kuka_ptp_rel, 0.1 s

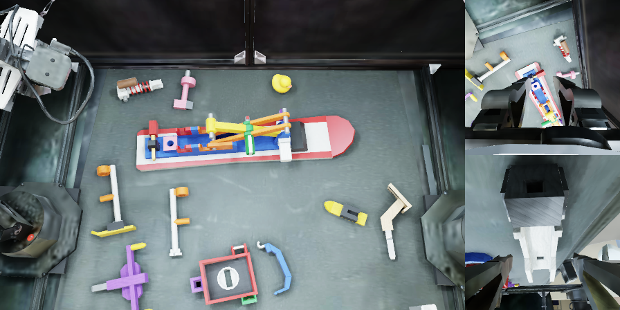R joints 67 -12 57 118 -39 111, -214 -248 70, -10 62 -78, -99 -12 4, 60. L joints 57 -30 17 1 88 74, 214 344 288, 21 -12 -97, 93 -28 24, 29. Camera -127 -7 849, 35 5 -94, 3 -100 -4

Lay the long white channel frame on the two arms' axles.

R: PTP_REL {A1 -0.25, A2 0.85, A3 -0.04, A4 -0.83, A5 0.44, A6 0.91}
L: GRIP(29.3)
